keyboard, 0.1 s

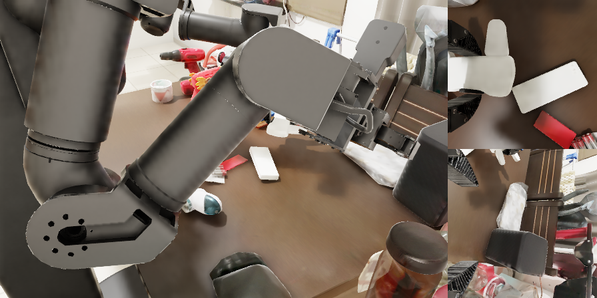R 261 325 512, 56 58 59, 72 3 -70, 105. L 168 515 899, 3 100 2, -96 2 29, 59. Camera 598, 0 56 83, 100 1 0

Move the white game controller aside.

L> d4 f3 w1 q4 x41
